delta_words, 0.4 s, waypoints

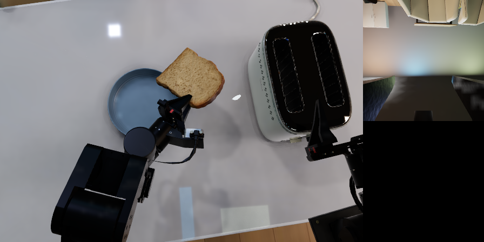R 273 473 117, -23 5 97, -97 2 -23, 84. L 16 683 169, 60 23 77, -10 -93 37, 21. Camera 839, 0 99 17, 100 0 0

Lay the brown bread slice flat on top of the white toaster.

L right 79 up 57 away 43 tipaway 17 cw 31 tipright 3 close 21
